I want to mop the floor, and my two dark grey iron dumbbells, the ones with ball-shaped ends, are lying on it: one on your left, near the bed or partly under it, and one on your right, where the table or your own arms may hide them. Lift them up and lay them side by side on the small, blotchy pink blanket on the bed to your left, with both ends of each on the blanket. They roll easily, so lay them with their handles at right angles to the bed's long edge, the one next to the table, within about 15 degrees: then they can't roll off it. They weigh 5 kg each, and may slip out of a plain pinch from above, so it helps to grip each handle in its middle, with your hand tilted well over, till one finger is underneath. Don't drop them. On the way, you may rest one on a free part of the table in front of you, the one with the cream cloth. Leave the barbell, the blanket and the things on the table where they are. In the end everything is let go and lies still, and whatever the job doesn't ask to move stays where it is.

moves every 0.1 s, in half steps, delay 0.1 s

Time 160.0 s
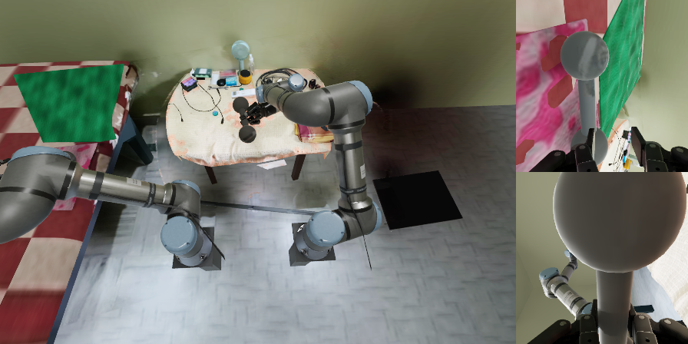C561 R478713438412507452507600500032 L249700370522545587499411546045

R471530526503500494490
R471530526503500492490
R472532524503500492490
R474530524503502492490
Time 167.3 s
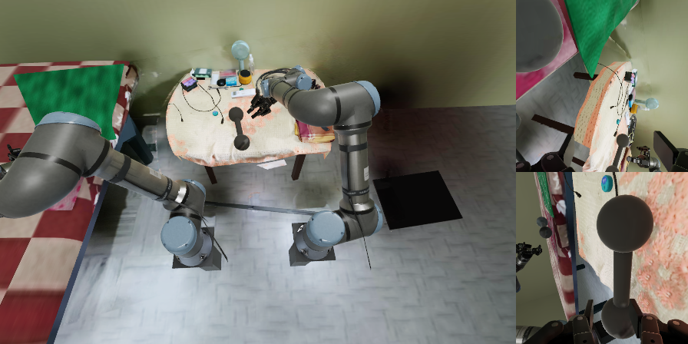C561 R490719454423545455546588508044 L311700386550545574515411543088

R515468509 L720522579500550500500
R507482505 L720526581500552500500
R504490503 L717528583500552500500
R502496502 L715532585500552500500
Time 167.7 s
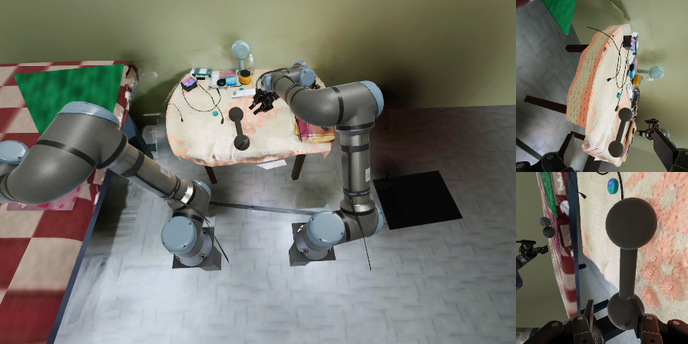C561 R492715456423545455546588508044 L338702396564544563523411539088

L715534587500552500500
L712536588500552500500
L712538590502552500500
L712540590502552500500
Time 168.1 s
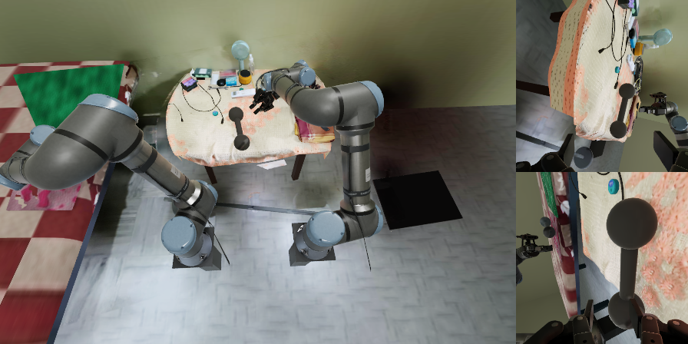C561 R492714456423545455546588508044 L363706407576544547531411533088

L710540592502550500500
L710544592500548500500
L710544592500548500500
L710546592500546500500
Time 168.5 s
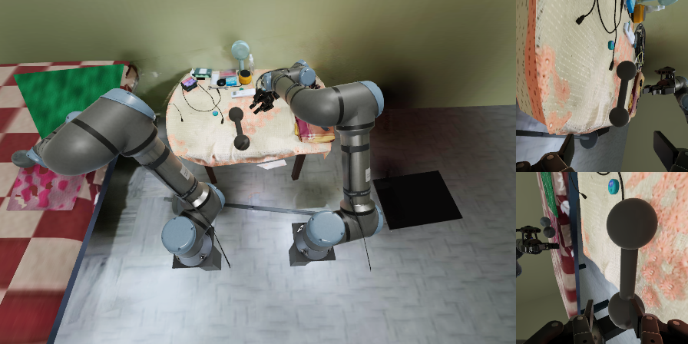C561 R492714456423545455546588509044 L388711418584544530538411525088

L710546592500544500500
L708546592500542500500
L708546592500538500500
L708548590500536500500
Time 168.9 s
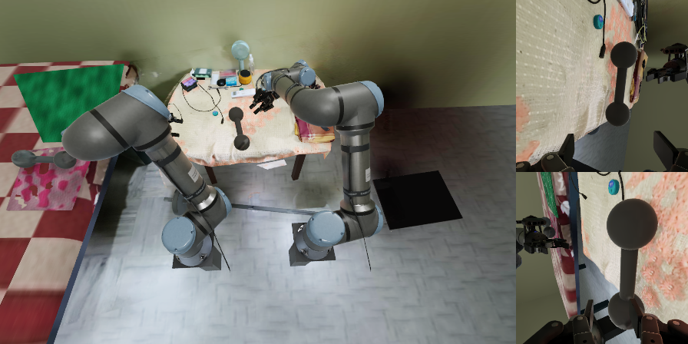C561 R492714456423545455546588509044 L413716429589544514541411518088

L710548588500534500500
L698548580500528500500
L687546572502522500500
L661542557502516500500
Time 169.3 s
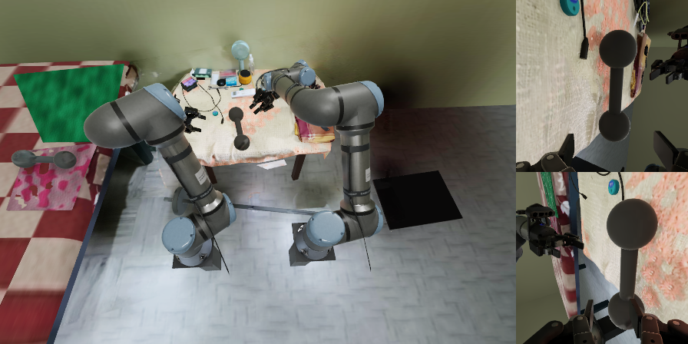C561 R492714456423545455546588509044 L437722440590544502544411512088

L638538547500510500500
L608532532
L583526522
L557518514
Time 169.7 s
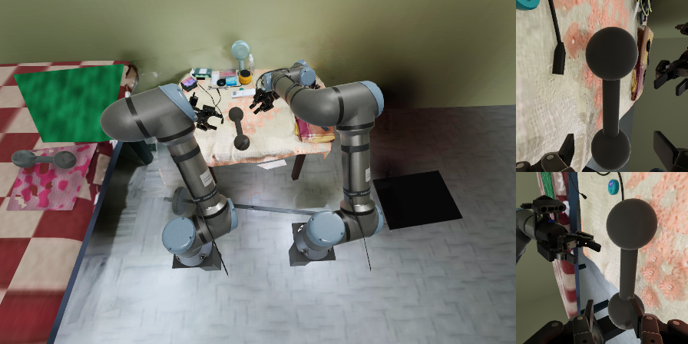C561 R492714456423545455546588509044 L455727446590544497544411509088

L536512506
L520508503
L510506500
L506504499
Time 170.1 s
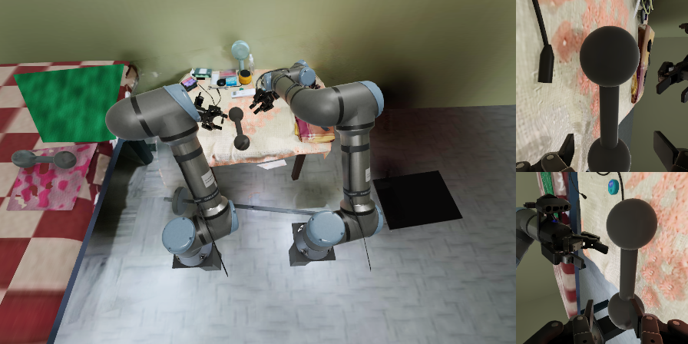C561 R492714456423545455546588509044 L460728447590544497544411509088

L504502499
hold
hold
L514508498500500500460
L525514498500500500460
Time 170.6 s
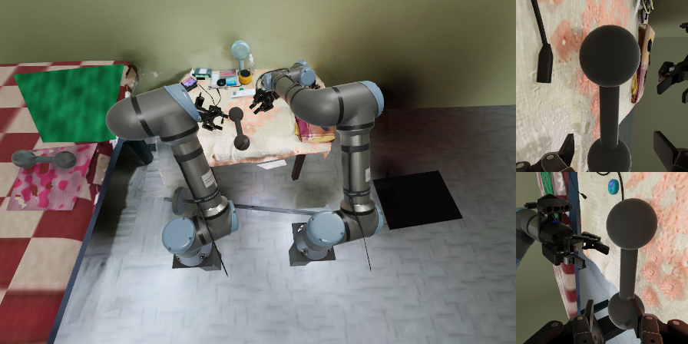C561 R492714456423545455546588509044 L460728447590544497544411509088

L545524497500500498460
L561534496
L574538496500500498466
L582542495500500498481
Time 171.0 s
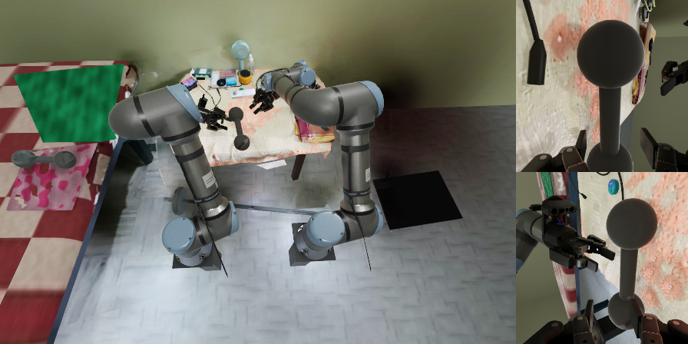C561 R492714456423545455546588509044 L465731447590544497544411509056

L578540497
L574536496
L561530498
L549524498
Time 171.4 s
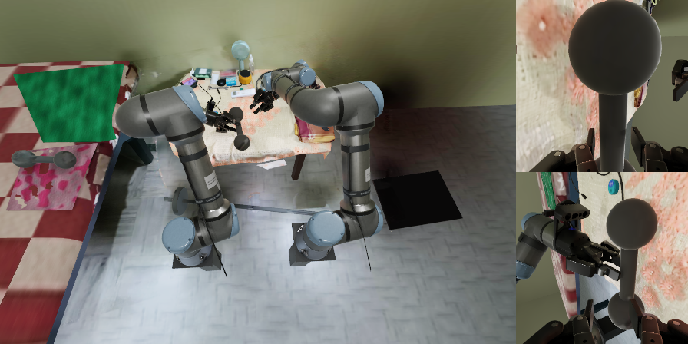C561 R492714456423545455546588509044 L474736446590543497543410509045

L537518498
L527514498
L516510499
L508506499
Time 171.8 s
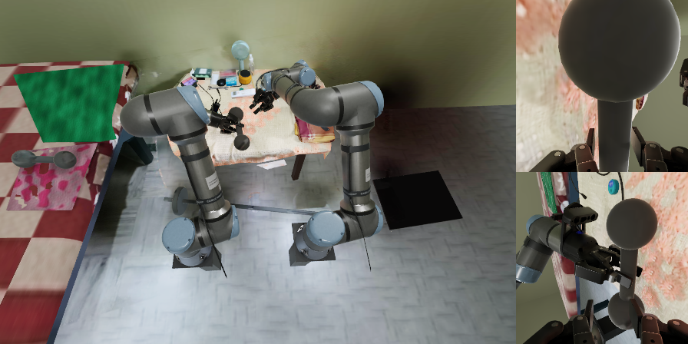C561 R492714456423545455546588509044 L479738446590543497543410509045

L504504501
hold
hold
hold
L500500500500500500460
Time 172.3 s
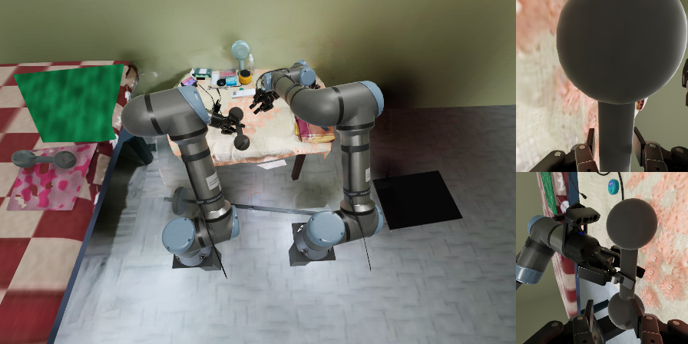C561 R492714456423545455546588509044 L480738446590543497543410509045

L498500500500500500460
L498500500500500500460
hold
L498500498500500502465
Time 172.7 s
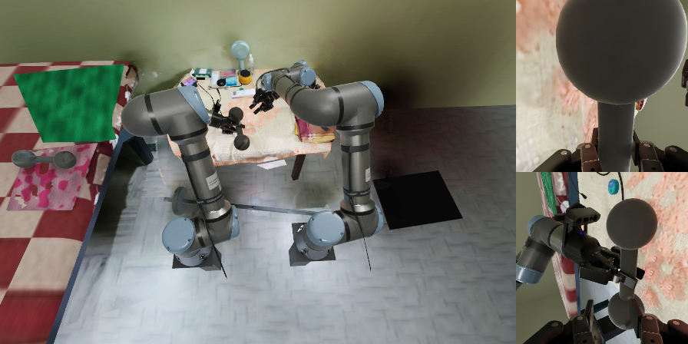C561 R492714456423545455546588509044 L480738446590543497543410509034

L496502497500500502468
L496502497500500502468
L496502497500500502468
L496502497
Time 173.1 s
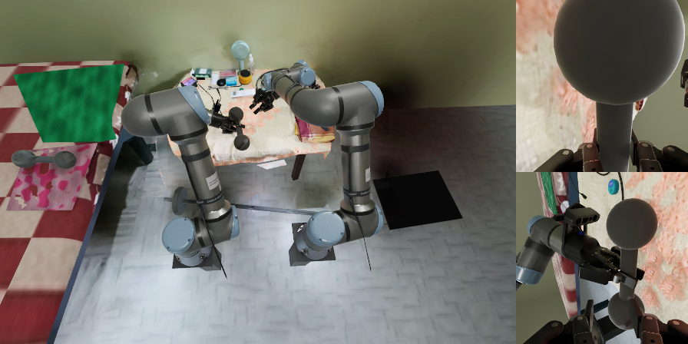C561 R492714456423545455546588509044 L481738446590543497543410509033

L496502497
L496502497
L496502497
L492496487503500496490
L490492486504500490490
L488486490505500485490
L488480496506500479490
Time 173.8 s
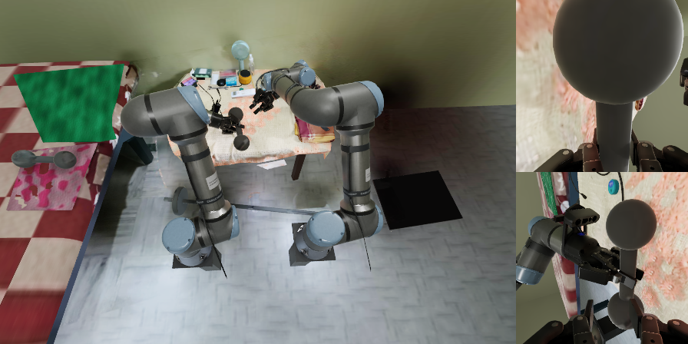C561 R492714456423545455546588509044 L480738446591542497542410509033

L489470506509498473490
L487462516511496471490
L487446526515494468490
L485434532517494468490
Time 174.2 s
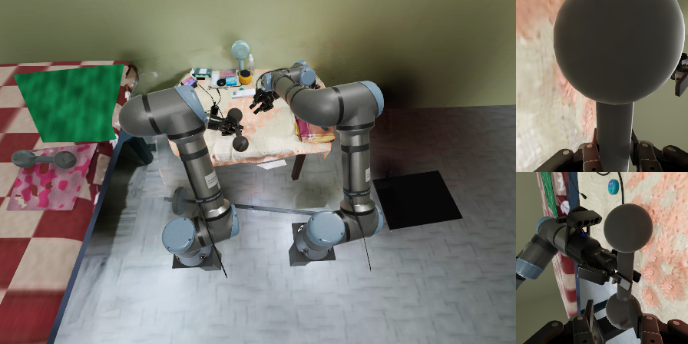C561 R492714456423545455546588509044 L479737444594534497534406507033

L487420526515494468490
L490410523514496468490
L493392517512498467490
L496376512510498467490
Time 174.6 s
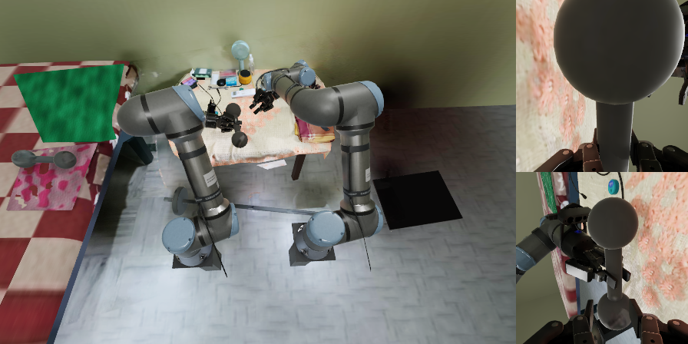C561 R492714456423545455546588509044 L478729447598520500520402502033

L482372501506498475490
L467374488505498483490
L448376473502496490490
L431376462501492494490
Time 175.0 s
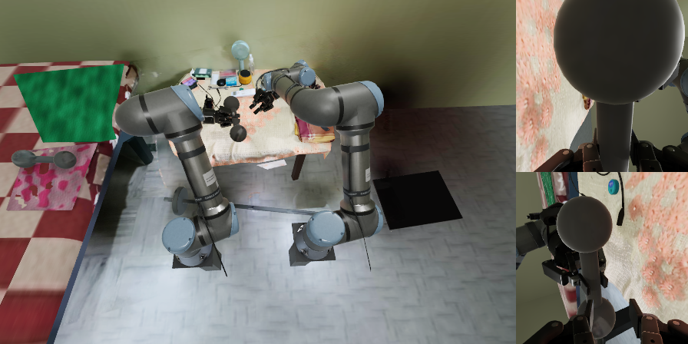C561 R492714456423545455546588509044 L477716447600509501509400499032

L417382454501490496490
L405388448501488496490
L415410453500488498490
L428430460500490498490
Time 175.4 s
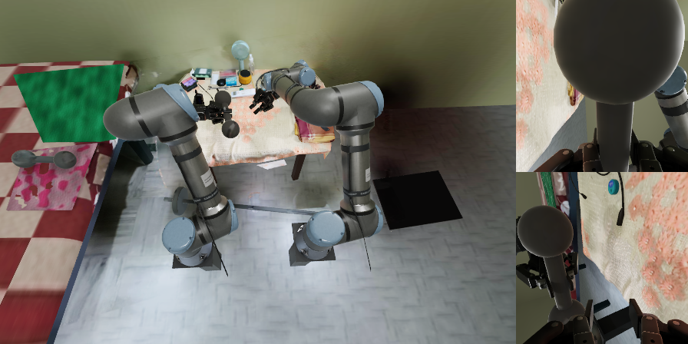C561 R492714456423545455546588509044 L468703442600506505506400499033

L441446468500490498490
L450458473500492498490
L455462476500492498490
L457466479500494498490
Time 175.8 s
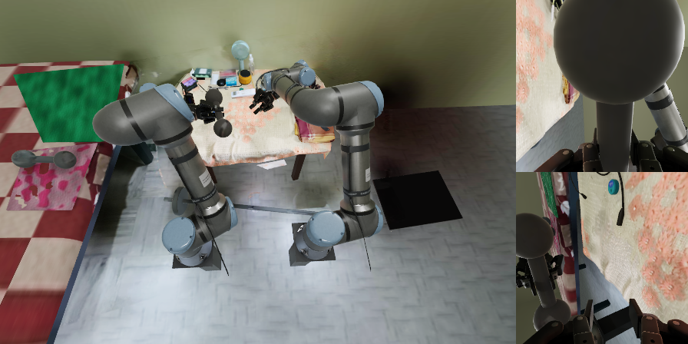C561 R492714456423545455546588509044 L460697438599505509506400500033

L457466479500494500490
L461468479
L459472479500494500490
L459474479500492500490
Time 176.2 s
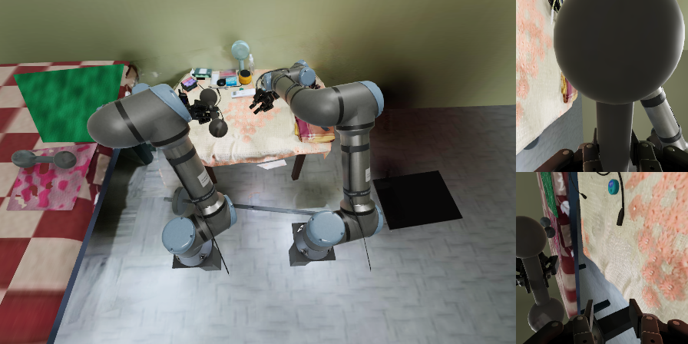C561 R492714456423545455546588509044 L455694435599505511505400500033

L457476479500492498490
L457476479500492498490
L457476479500492498490
L455476478500492500490
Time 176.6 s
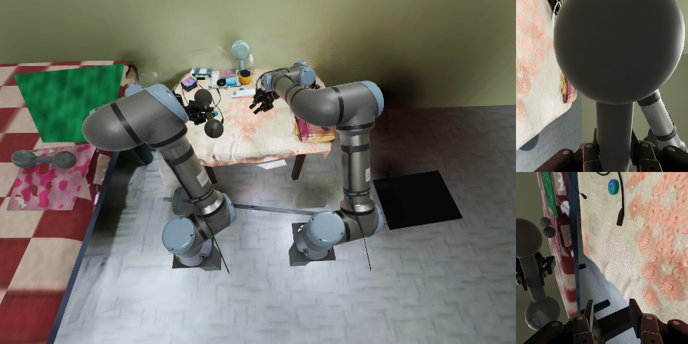C561 R492714456423545455546588509044 L450692433599505514505400500033

L455476478500492500490
L459478481500494500490
L459480481500494500490
L457482481500492500490
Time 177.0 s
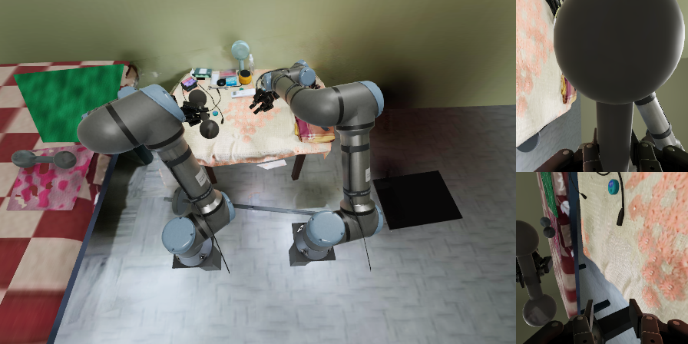C561 R492714456423545455546588509044 L445690431598504517504400500033

L457482479500492500490
L455482478500492500490
L455484476498492500490
L455484476498492500490
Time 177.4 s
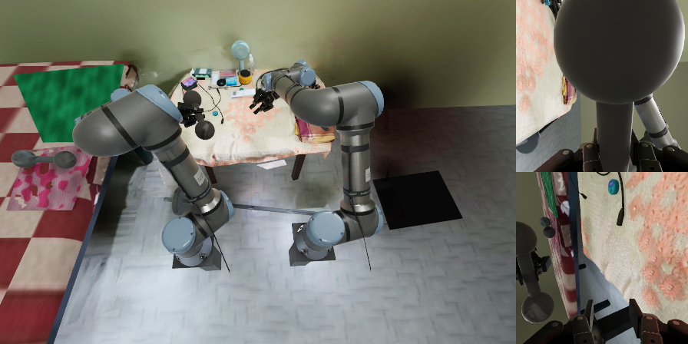C561 R492714456423545455546588509044 L440689429598504520504400501033

L455484476498492500490
L457484479498492500490
L457486479500492500490
L457486479500492500490
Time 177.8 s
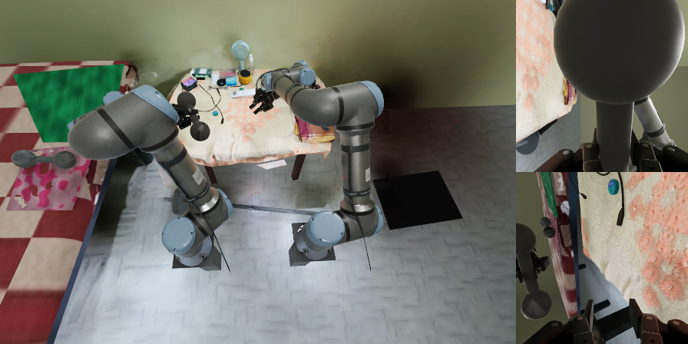C561 R492714456423545455546588509044 L434689426597505523504400502033

L457488477500492500490
L455488476500492500490
L456488474500490500490
L455490476500490500490
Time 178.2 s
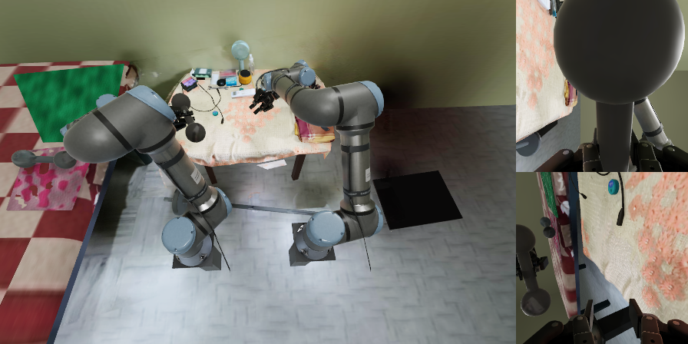C561 R492714456423545455546588509044 L429688424596505526504400502033

L455490476500490500490
L459490477500492500490
L459490477500492500490
L457490477500492500490
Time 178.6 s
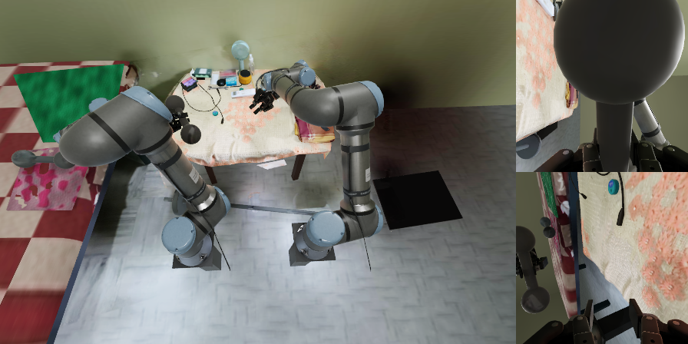C561 R492714456423545455546588509044 L425688421595505529504400502033

L458492475500490500490
L456492474500490500490
L456492474500490500490
L456492474500490500490
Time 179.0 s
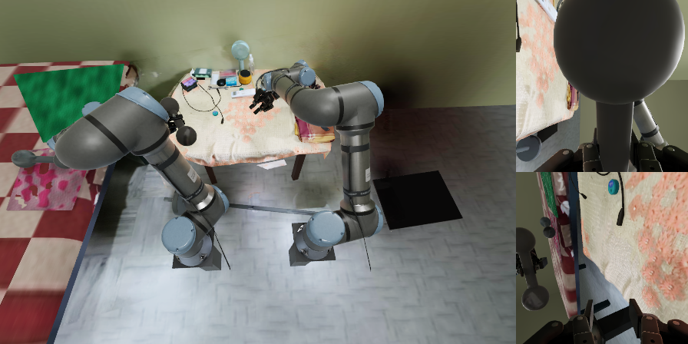C561 R492714456423545455546588509044 L420688419594504533504400502033

L456492474500490500490
L459492477500490500490
L460492475500490500490
L460492475500490500490
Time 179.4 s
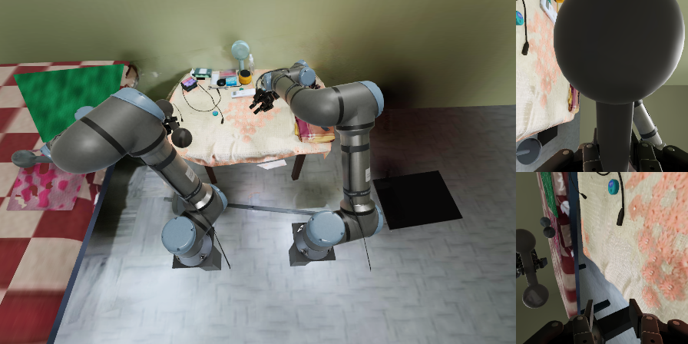C561 R492714456423545455546588509044 L414688416593504537504400503033

L460492475500490500490
L458492475500490500490
L458492473500490500490
L458492473500490500490
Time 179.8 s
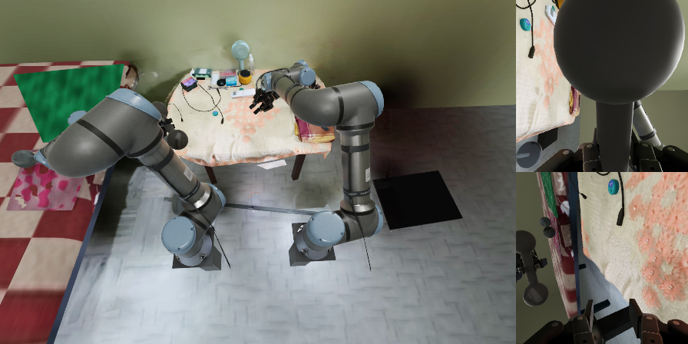C561 R492714456423545455546588509044 L409688413591504541503400503033

L458494473500490500490
L460494475500490500490
L460494475500490500490
L460492475500490500490
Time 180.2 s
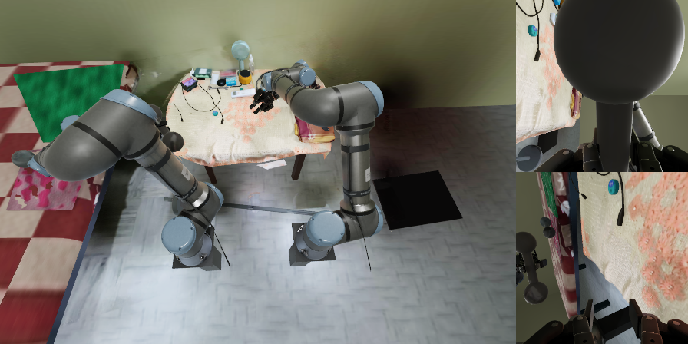C561 R492714456423545455546588509044 L404688410589504545503400503033

L458492473500490500490
L458492473500490500490
L458492473500490500490
L458494473500490500490
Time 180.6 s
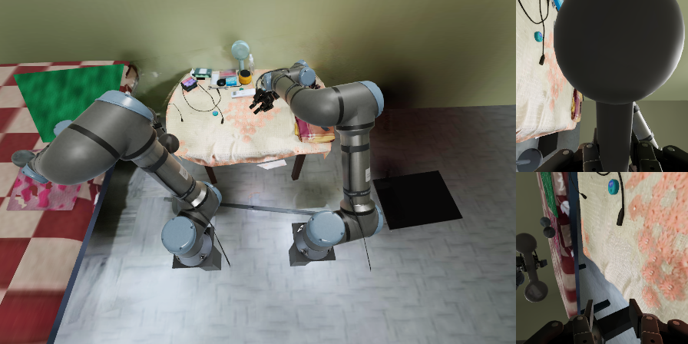C561 R492714456423545455546588509044 L399688407588504548503400504033

L458494473500490500490
L460494473500490500490
L460492473500490500490
L460492473500490500490
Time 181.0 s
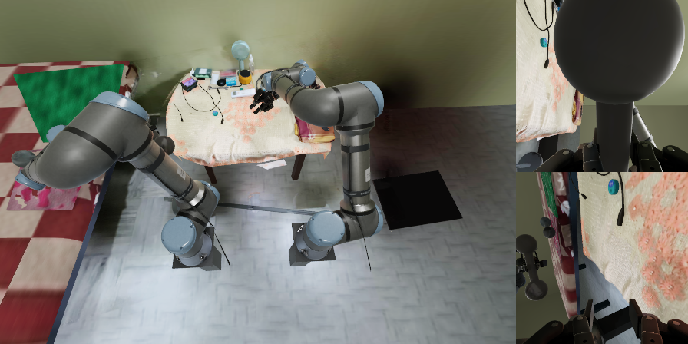C561 R492714456423545455546588509044 L393688404585505552503400504033

L460492473500488500490
L458492475500488500490
L458492475500488500490
L458492473500490500490
